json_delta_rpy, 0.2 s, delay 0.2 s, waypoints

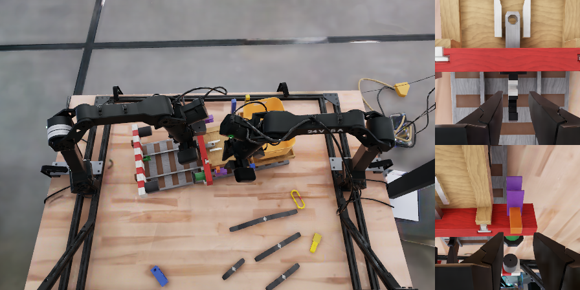R 25 -27 164, -11 51 -85, -98 -20 1, 23. L 106 87 130, 4 -23 -97, -98 -20 1, 20. Camera -315 -10 1017, 43 1 -90, -1 -100 -1

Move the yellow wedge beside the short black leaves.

{"right": {"position": {"x": -2.5, "y": -0.8, "z": -0.9}, "rotation": {"roll": 0.2, "pitch": -0.1, "yaw": 0.3}, "grip": 0.31}, "left": {"position": {"x": 0.2, "y": 0.8, "z": 2.2}, "rotation": {"roll": -0.1, "pitch": 0.3, "yaw": 0.5}}}
